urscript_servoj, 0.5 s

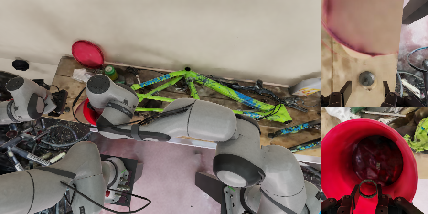R joints 46 50 33 -70 -21 126 75, 280 413 198, -3 26 -97, 1 -97 -26, 34. L joints -68 -28 125 -140 47 148 104, 299 714 50, 0 0 -100, -100 -5 0, 57. Camera 103 100 1007, 29 4 -96, 15 -99 0
servoj([0.7986, 0.8682, 0.5839, -1.2184, -0.3675, 2.2060, 1.3172]) # right
rq_move(156) # right
servoj([-1.1954, -0.4934, 2.1782, -2.4390, 0.8233, 2.5853, 1.8141]) # left
rq_move(92) # left

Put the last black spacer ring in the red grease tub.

servoj([0.8247, 0.9037, 0.5627, -1.1612, -0.3949, 2.1936, 1.3204]) # right
rq_move(255) # right
servoj([-1.1909, -0.4885, 2.1723, -2.4414, 0.8220, 2.5833, 1.8199]) # left
rq_move(90) # left
